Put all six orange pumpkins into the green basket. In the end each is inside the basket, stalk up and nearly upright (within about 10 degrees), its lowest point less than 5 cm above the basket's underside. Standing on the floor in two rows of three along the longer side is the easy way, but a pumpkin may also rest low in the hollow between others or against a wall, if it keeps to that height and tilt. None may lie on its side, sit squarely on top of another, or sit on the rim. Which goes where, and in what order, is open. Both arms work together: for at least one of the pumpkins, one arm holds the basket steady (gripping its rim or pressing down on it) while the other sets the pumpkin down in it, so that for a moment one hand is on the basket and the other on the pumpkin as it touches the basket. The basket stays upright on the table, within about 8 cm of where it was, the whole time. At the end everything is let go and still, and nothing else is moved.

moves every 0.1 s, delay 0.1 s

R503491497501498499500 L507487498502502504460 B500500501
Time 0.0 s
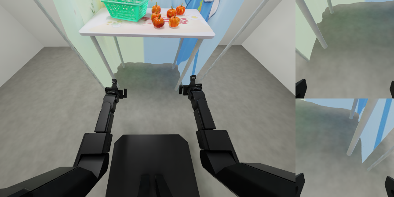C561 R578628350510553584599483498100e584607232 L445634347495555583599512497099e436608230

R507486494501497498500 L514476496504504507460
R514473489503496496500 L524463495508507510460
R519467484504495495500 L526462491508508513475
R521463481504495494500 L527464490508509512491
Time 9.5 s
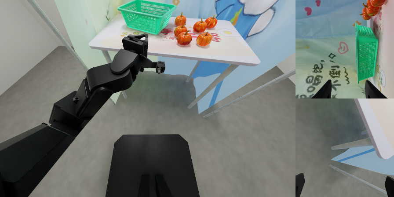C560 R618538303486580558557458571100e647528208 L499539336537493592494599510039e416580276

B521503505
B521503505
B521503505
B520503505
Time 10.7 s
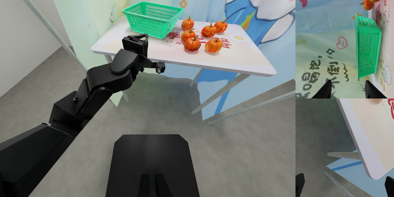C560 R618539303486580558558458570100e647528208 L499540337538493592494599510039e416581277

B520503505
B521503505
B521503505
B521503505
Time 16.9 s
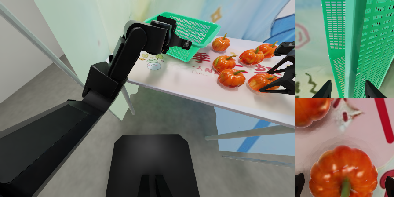C560 R618565305494596527564483575100e650511220 L526546358540531586480595475039e447570297

R501510501 L502506510
R501505500 L500504505
R501502500499500499495 L499502502500499501495
R502502500499500499495 L499501502500499501495
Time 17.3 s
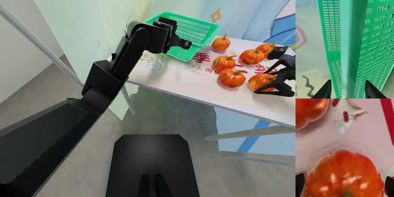C560 R618567305494596526564483575098e650510221 L526547360539532586480594474038e447568298

R501502500499500500490 L500501501500500501490
R501502500499500500490 L500501501500500501490
R501502500500500500490 L500500501500500501490
R500501500500500500490 L500500501500500500490
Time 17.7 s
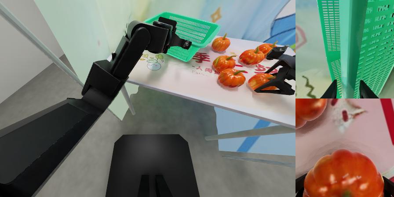C560 R618568305495596526564483575084e650510222 L526547361539532586479594474023e447568298

R501501499499500500490 L500500500500500500490
R500501499500500500490 L499501500500500501490
R501501500500501500490 L500501500500500500492
R500501499500500500495 L500501500500500500493
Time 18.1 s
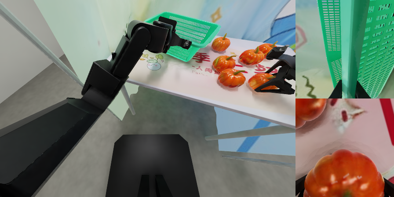C560 R618568305495596526564483575081e650510222 L526547361539532586479594474014e447568298

R500501499500500500495 L500501500500500500495
R500501499500500500495 L499501500500500500495
R500490500500500500505 L499501500500500500505
R500478500
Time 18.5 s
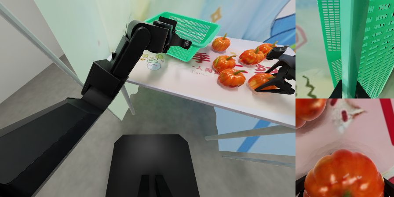C560 R619568304496597524564484575081e649509222 L526547361539532586479594474014e447568298

R494469512
R488464524505501500500
R488468524505500498500
R486472525505499499500
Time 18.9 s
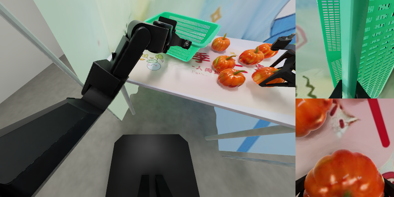C560 R615559309496597524564484575081e649504227 L526547361539532586479594474014e447568298

R484475528504500500500
R483474531503500499500
R482476531
R482479531503500500500
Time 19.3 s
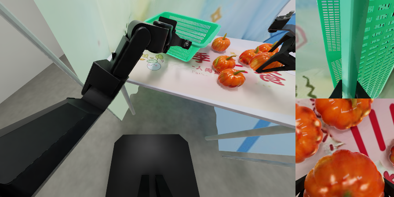C560 R609551319496596527565482574081e645495238 L526547361539532586479594474014e447568298

R482481531503500499500
R481481531
R480481532503500500500
R481481532503501500500
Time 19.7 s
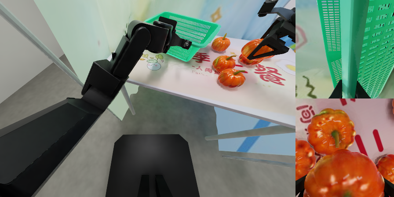C560 R602546331498596529565480573081e640486249 L526547361539532586479594474014e447568298

R480482532
R480483533503500500500
R480483533503500500500
R479484532503501500500e476482527
